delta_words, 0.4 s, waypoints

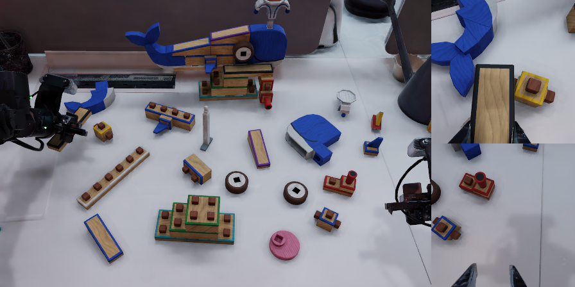R 341 542 332, -5 82 57, 100 0 9, 24. L -321 630 583, 24 71 66, 94 1 -35, 31. Camera 707, 1 77 64, 100 -1 0

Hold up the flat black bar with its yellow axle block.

R tipaway 0 close 1 L right 26 up 1 cw 18 close 13
